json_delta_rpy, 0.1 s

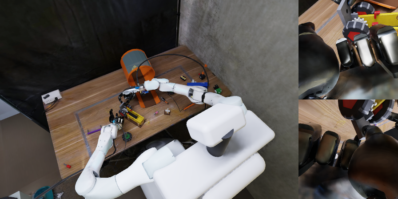R 584 148 120, -37 78 -50, -90 -43 -1, 9, tips 39 -148 238, 39 -163 237, 32 -137 143, 51 -142 133, 63 -143 118. L 551 231 116, 89 -45 -1, -19 -35 -92, 58, tips -47 133 237, -48 201 237, -17 148 143, 1 156 132, 19 160 122. Camera -127 333 1249, 48 -28 -83, -50 -86 0

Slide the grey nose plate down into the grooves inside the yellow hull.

{"right": {"position": {"x": 0.0, "y": 0.0, "z": -2.2}, "grip": 0.00}, "left": {"grip": 0.65}}
